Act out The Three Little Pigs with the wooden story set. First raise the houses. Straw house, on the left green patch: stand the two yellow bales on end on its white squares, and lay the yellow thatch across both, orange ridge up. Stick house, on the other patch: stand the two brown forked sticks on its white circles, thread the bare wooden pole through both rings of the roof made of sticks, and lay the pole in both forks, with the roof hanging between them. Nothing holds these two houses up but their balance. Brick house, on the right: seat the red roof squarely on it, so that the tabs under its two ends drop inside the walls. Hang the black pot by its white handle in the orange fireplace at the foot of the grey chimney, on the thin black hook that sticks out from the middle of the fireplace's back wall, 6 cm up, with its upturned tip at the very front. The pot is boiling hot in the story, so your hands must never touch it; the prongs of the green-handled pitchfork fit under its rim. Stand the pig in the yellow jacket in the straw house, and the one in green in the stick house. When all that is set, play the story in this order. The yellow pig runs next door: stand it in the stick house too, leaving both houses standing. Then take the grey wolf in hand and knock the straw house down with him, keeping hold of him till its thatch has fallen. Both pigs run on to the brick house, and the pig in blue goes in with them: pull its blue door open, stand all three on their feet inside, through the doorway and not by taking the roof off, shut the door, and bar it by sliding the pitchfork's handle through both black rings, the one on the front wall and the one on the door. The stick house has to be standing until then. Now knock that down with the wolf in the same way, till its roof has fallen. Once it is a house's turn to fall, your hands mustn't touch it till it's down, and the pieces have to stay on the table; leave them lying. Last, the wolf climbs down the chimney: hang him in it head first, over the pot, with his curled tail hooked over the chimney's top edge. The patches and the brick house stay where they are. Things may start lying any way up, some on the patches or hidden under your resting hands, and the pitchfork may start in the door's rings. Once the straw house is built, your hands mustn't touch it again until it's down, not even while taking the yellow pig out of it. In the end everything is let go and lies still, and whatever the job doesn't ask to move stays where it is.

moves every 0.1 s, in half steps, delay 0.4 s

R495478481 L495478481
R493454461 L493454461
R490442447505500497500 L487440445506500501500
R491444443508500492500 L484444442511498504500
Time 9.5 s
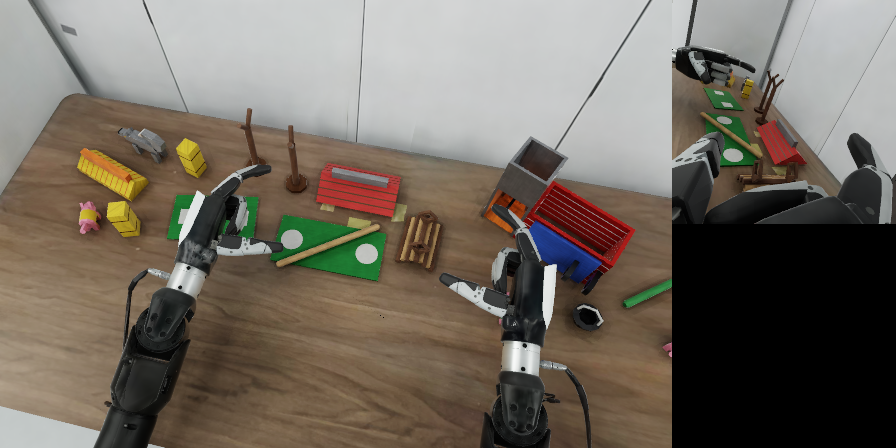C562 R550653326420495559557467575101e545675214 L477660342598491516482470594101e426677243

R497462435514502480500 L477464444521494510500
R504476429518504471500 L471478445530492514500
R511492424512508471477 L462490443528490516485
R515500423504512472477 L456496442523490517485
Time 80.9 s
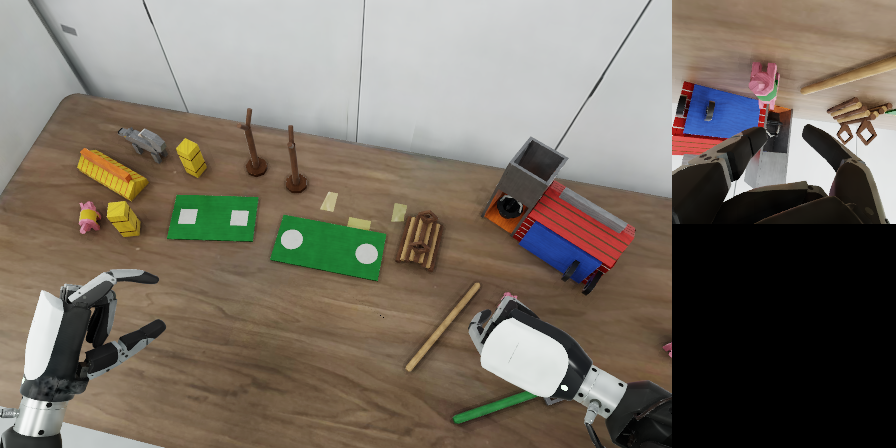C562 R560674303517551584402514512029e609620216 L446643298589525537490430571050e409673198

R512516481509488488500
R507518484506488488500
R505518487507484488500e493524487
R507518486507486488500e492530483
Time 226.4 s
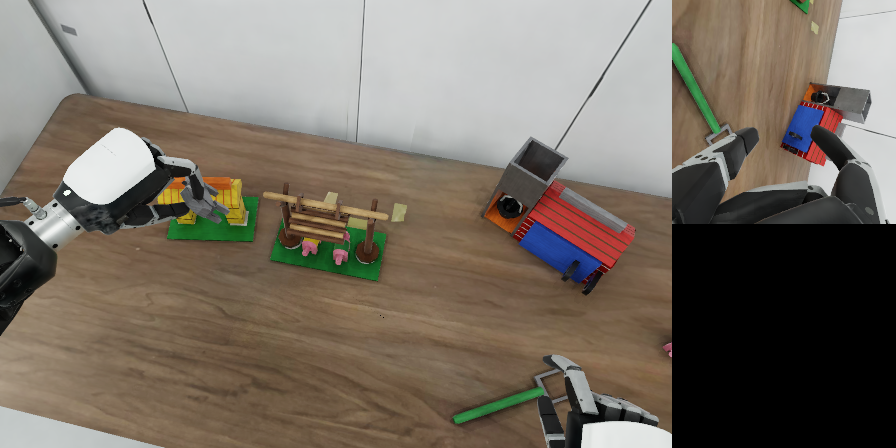C562 R562646278493566574504426567045e566662164 L453644330549587505567460563013e376643262

L514506499491502512491e526500531
L511512502489498515491e532506530
L515508503491498512491
L515502503494500508491
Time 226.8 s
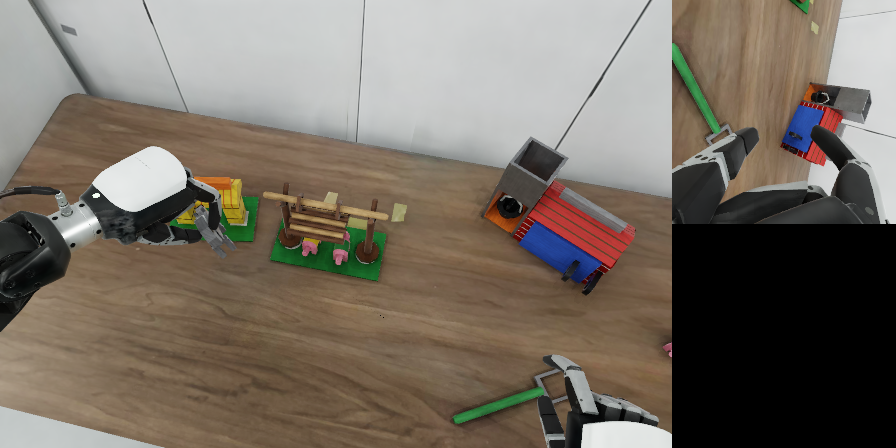C562 R562646278493566574504426567045e566662164 L456649326537592491574477563013e377640267

L511500504495500505491
L506502507496498507491
L504502509494494510491e523502521
L507504511494494510491e528502522
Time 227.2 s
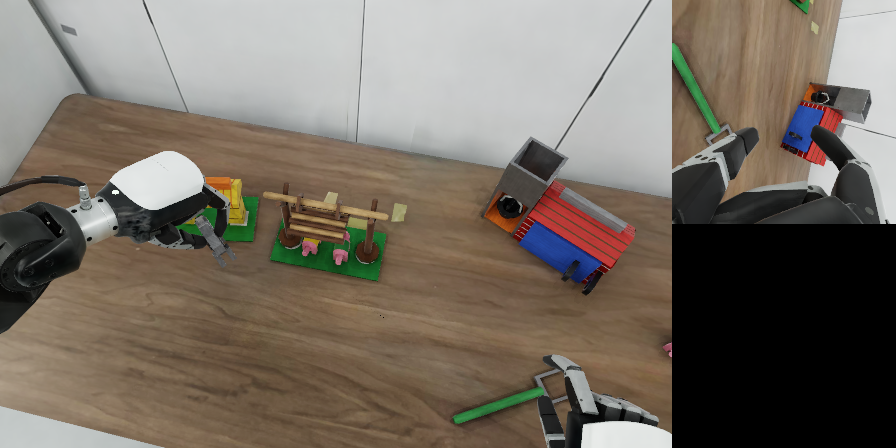C562 R562646278493566574504426567045e566662164 L457653325528595484575489566013e381640272

L512500509495496505491
L508494508
L505492505
L503492503
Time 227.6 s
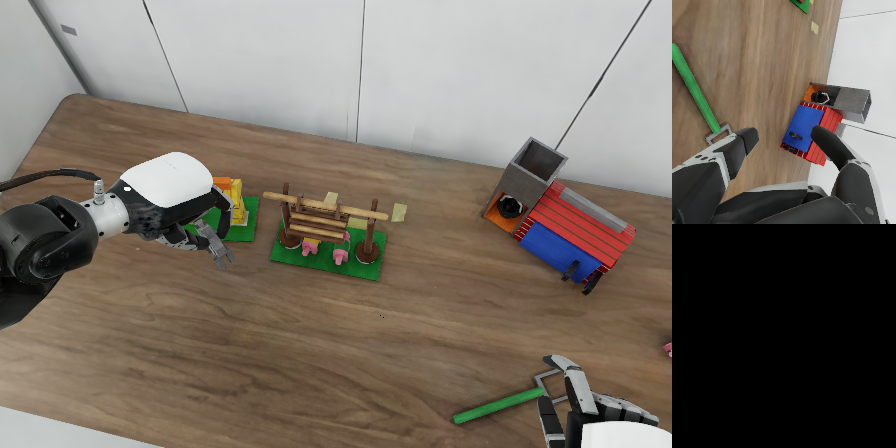C562 R562646278493566574504426567045e566662164 L457655326522595480573497568013e384639275

L502494501
L502494501
L500494502
L500496502
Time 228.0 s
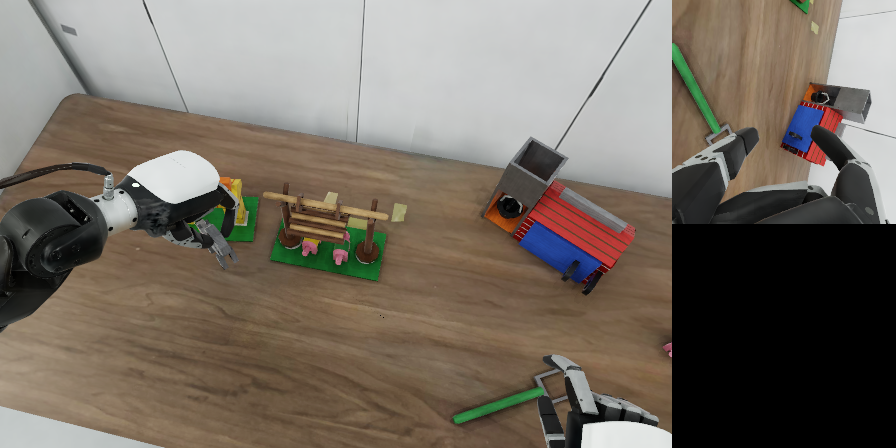C562 R562646278493566574504426567045e566662164 L458655327521596479572499569013e386639276

hold
hold
hold
L492498520
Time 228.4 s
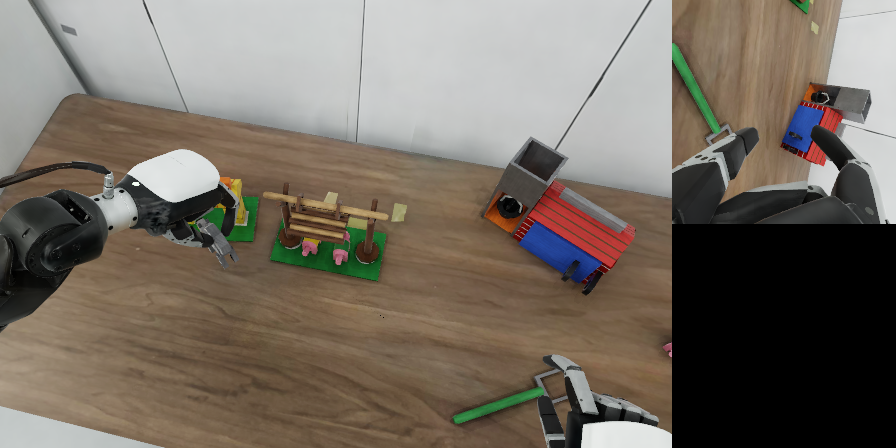C562 R562646278493566574504426567045e566662164 L458655327521596480572498569013e386639277

L487498542
L482496554500500498491
L481492558
L486494538501498498504
L488494536
L491496533
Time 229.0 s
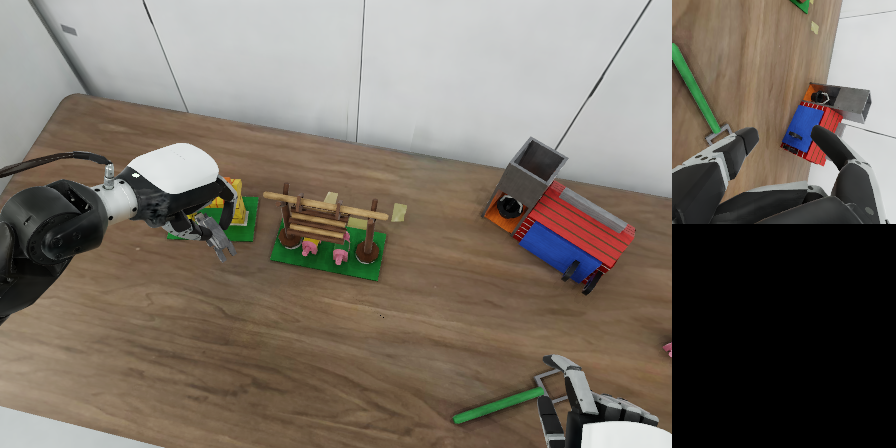C562 R562646278493566574504426567045e566662164 L456655332521595479573499569013e386638278

L490496535500500498500
L495496522
L496496517
L497496515e495484505
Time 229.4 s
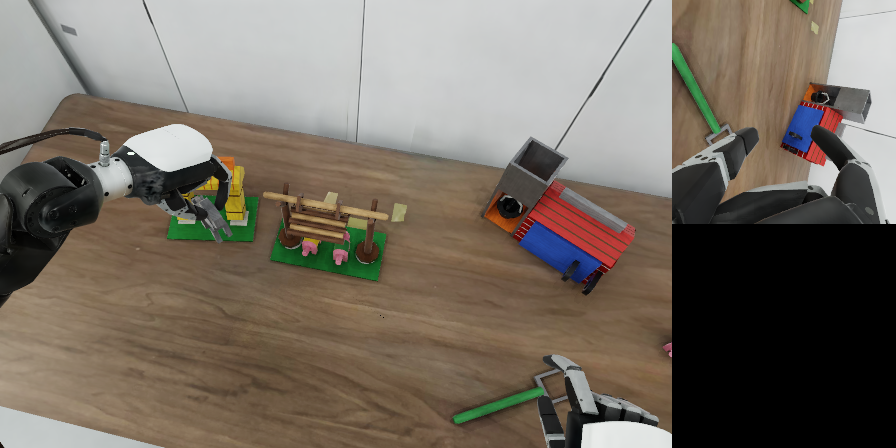C562 R562646278493566574504426567045e566662164 L453655340522595479572499569013e387636280

L498496517e494482508
L495498515
L494498518
L495498515
